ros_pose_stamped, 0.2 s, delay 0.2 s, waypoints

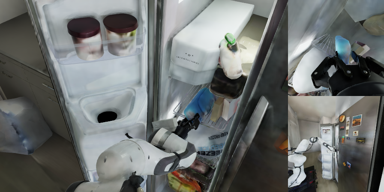R 825 114 48, 100 -9 -2, -5 -75 66, 52. Camera 41 -87 905, 63 38 -68, 51 -86 0
pose: {position: {x: 0.8249, y: 0.1144, z: 0.0485}, orientation: {x: 0.678, y: 0.223, z: 0.644, w: 0.275}}
gripper: {position: 0.0519}

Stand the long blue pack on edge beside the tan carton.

pose: {position: {x: 0.8391, y: 0.1127, z: 0.0551}, orientation: {x: 0.719, y: 0.088, z: 0.673, w: 0.149}}
gripper: {position: 0.0117}
